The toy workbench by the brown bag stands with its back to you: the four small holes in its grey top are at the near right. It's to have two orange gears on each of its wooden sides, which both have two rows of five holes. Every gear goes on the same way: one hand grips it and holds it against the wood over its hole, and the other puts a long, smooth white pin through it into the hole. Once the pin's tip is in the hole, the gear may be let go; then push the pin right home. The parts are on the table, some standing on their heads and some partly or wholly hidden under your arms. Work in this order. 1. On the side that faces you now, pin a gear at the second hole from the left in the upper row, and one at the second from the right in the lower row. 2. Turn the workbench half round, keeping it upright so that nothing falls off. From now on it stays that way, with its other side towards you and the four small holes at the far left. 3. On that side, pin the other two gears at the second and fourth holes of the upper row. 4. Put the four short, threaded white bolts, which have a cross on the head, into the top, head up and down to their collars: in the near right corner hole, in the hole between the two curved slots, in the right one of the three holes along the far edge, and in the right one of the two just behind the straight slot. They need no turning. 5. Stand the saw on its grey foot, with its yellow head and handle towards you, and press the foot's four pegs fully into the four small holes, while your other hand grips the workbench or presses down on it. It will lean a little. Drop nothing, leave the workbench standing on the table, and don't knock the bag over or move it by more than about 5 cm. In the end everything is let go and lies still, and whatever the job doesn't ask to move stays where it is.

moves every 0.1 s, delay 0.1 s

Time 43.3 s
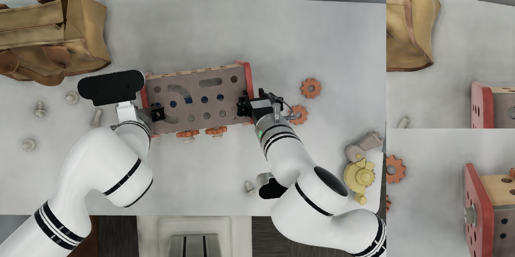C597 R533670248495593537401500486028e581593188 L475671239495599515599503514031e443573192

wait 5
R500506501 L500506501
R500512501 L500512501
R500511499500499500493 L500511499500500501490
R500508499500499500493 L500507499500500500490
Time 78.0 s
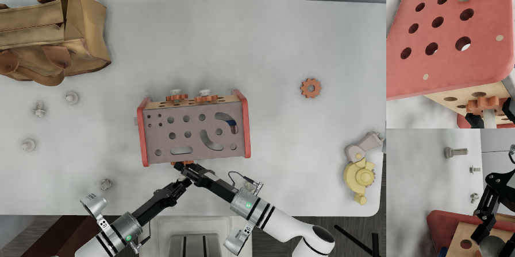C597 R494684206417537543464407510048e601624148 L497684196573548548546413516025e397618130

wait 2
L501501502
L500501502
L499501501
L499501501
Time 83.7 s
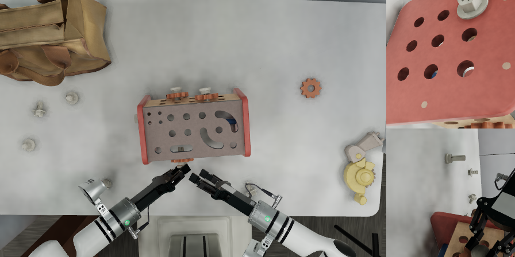C597 R504680200417536543465407511062e609619141 L496685204573548548546413516026e397617139

R522505503490516509500 L498498496501501500511
R520503502490516509500 L496494490501501500506
R519504502490515509500 L489493483501501501505
R520503503491515509500 L484493480502501503500
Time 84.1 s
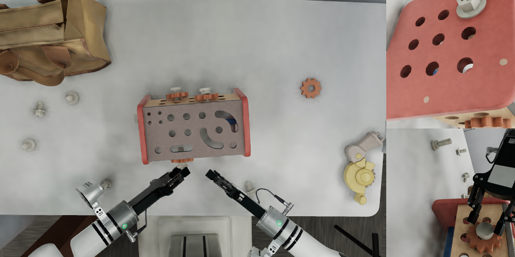C597 R513682201424534555480407530062e609621130 L495684201574548548547413515038e396615136

R521504503491515509500 L476500480504502509500
R520504503490515509500 L470506482506503513500
R512502503494510505500 L480506489504502509500
R511502502495509505500 L480506489504502509500
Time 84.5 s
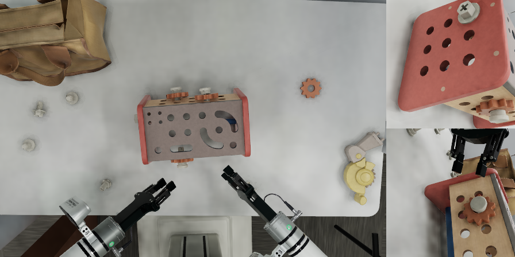C597 R521684201432533565498410544062e608622120 L486684194569554549558419508038e391611127

R516503502492512507500 L475505486507504513500
R513502502494510506500 L478507488505503510500
R512502502494510506500 L479506489505503510500
R517503503492513507500 L474507486507504513500
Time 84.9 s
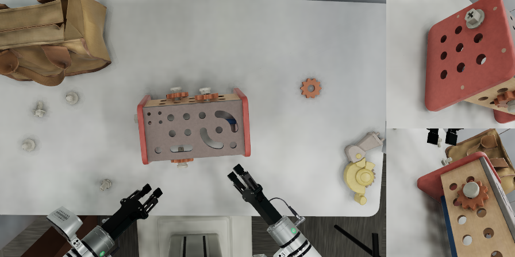C597 R526685202439534571511415551062e606622114 L477687189562560550570428499038e390607119

R512503502494509505500 L480506489504502510500
R512503502494509506500 L479506488504502510500
R517503503493513508500 L474505487508505513500
R513503501494510505500 L479506488505503510500
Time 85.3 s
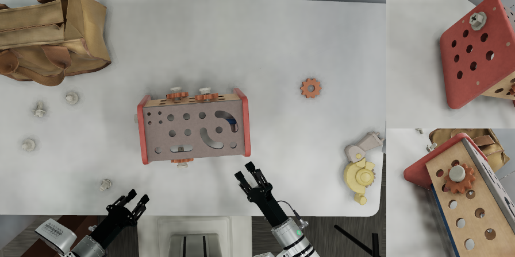C597 R532686202447536577527421556062e604622109 L467690184554566552581442489038e390604111

R512503502494509505500 L481505489505502509500
R517503505492512507500 L475506487507504513500
R513503504494509506500 L481506488504502509500
R512503505494510506500 L481505489505502509500
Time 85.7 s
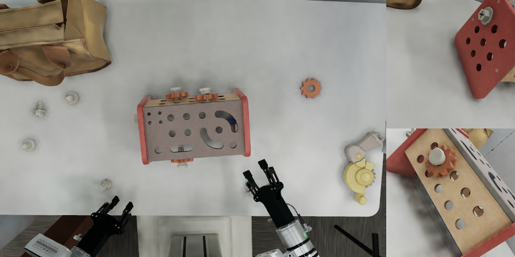C597 R538688203455540580541430558062e600622103 L457693178545570555589458481038e392601101

R517504508492513507500e482505484 L474506487508505513500
R511503506494509506500 L481506488504503510500
R511503508495509506500 L482505489505502509500
R517504513493513507500 L476505489508504513500
